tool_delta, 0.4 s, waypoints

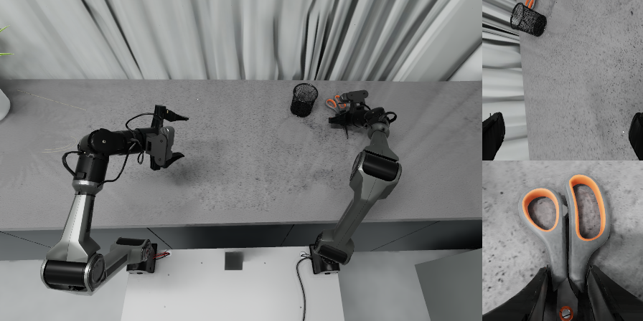R 385 875 652, -14 74 66, 98 2 19, 28. L -166 653 414, 68 58 44, -17 71 -68, 98. Camera 887, 0 89 46, 100 0 0

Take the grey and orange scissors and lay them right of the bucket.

R499495496502499499472 L500500500500500500501
